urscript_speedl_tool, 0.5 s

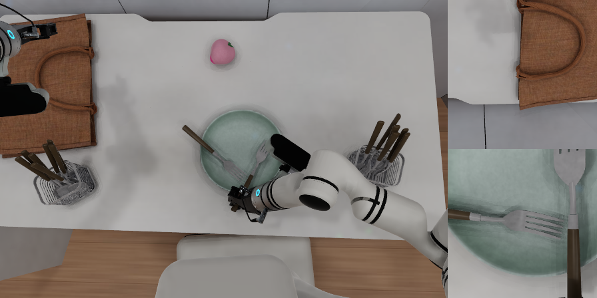R -23 837 24, -43 90 -9, 80 34 -49, 12. L -400 585 345, -21 79 58, -98 -17 -12, 61. Camera 889, -6 98 18, 100 6 0

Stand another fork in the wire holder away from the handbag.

speedl(in_tool([-0.006, -0.033, -0.169, 0.20, -0.05, 0.20]), a=5) # right
rq_move(255) # right
speedl(in_tool([0.000, 0.000, 0.000, 0.00, 0.00, 0.00]), a=5) # left
rq_move(0) # left
